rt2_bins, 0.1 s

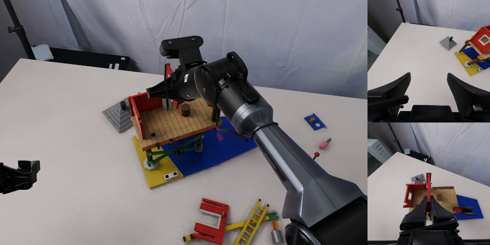R 431 35 274, 56 42 -72, 51 -85 -10, 6. L 210 343 212, 69 11 -71, 16 -99 1, 87. Camera -16 -55 734, 60 10 -79, 16 -99 0

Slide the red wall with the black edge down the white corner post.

0 128 128 126 128 128 128 255 128 128 128 128 128 128 31
